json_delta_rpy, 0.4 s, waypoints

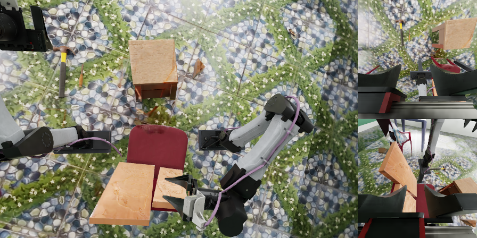R -154 -24 264, 14 98 -16, 99 -13 9, 52. L 269 353 324, 47 1 -88, 0 -100 -1, 87. Camera 3 23 865, 11 -14 -98, -1 -99 14

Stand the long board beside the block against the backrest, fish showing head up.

{"right": {"position": {"x": 0.5, "y": -0.4, "z": -1.2}, "rotation": {"roll": 0.1, "pitch": -0.5, "yaw": -0.1}}, "left": {"position": {"x": 0.2, "y": 0.0, "z": 0.2}, "rotation": {"roll": 0.0, "pitch": -0.1, "yaw": 0.0}}}
